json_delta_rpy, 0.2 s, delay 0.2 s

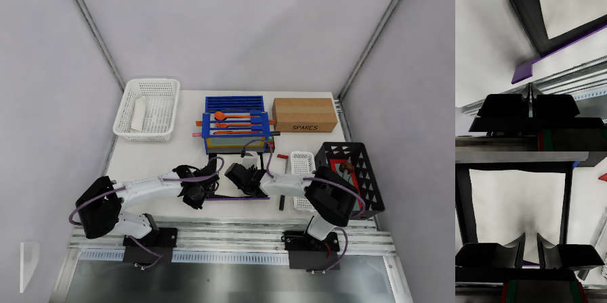R 238 -61 29, 67 2 -74, 4 -100 1, 25. L 117 137 45, 15 -6 -99, -45 -89 -1, 0. Camera -171 2 960, 51 2 -86, 3 -100 0

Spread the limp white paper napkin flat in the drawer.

{"right": {"position": {"x": 1.5, "y": 0.2, "z": 1.5}, "rotation": {"roll": 0.0, "pitch": -0.5, "yaw": 0.1}}}
